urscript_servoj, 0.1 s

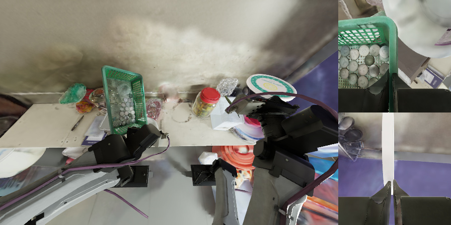R joints -34 33 46 -17 -14 -93, 228 -376 365, 94 -34 -7, 8 0 100, 2. L joints -55 48 41 -57 -41 50, 197 181 181, 73 10 -67, -68 13 -72, 2. Camera 0 14 626, 55 -1 -84, -2 -100 1
servoj([-0.5950, 0.5751, 0.7972, -0.3028, -0.2525, -1.6186]) # right
rq_move(248) # right
servoj([-0.9551, 0.8365, 0.7237, -0.9970, -0.7158, 0.8753]) # left
rq_move(248) # left

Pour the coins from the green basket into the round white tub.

rq_move(255) # right
servoj([-0.9551, 0.8336, 0.7173, -0.9986, -0.7321, 0.8671]) # left
rq_move(255) # left
